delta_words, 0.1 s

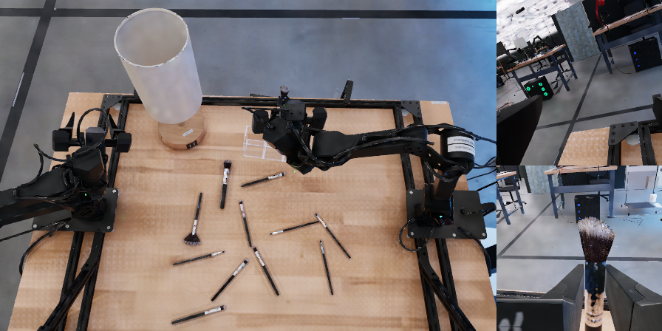R 96 809 560, -12 20 97, 99 7 11, 13. L -393 833 522, -21 1 98, 90 39 19, 80. Camera 1025, 1 91 42, 100 -1 0

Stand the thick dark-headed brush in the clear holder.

R down 14 close 13
